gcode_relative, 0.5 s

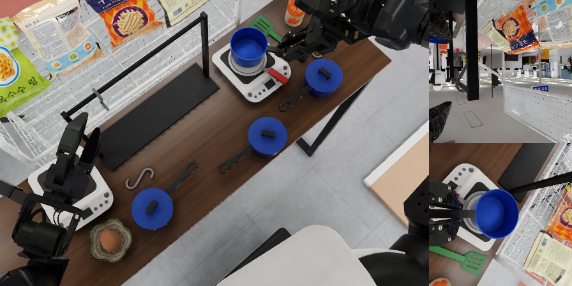R 477 -439 122, 49 31 -82, 56 -83 2, 14. L 571 20 263, 53 -85 2, -3 0 100, 89. Camera 174 47 1040, 24 -21 -95, -66 -75 0

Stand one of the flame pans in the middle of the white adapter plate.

T1 G91 G1 X0.2 Y0.2 Z-13.2 A-0.5 B-0.5 C0.1 S0.0
